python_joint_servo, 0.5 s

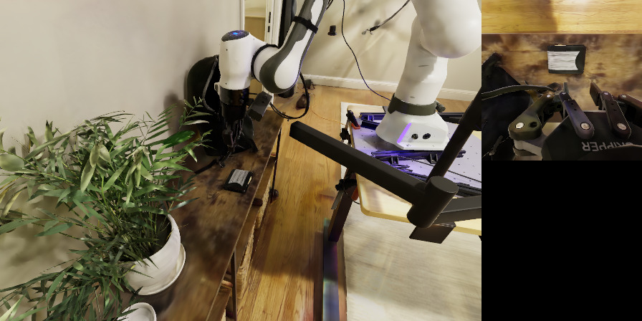R joints 2 31 18 -121 -24 153 41, 540 200 188, 4 -1 -100, 5 100 -1, 40. Camera 340 848 656, 20 -76 -62, -97 -26 0
arm.servo_j([0.028, 0.541, 0.307, -2.120, -0.411, 2.670, 0.708])
arm.gripper.move(0.040)

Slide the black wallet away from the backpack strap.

arm.servo_j([0.076, 0.732, 0.221, -1.969, -0.475, 2.746, 0.723])
arm.gripper.move(0.041)
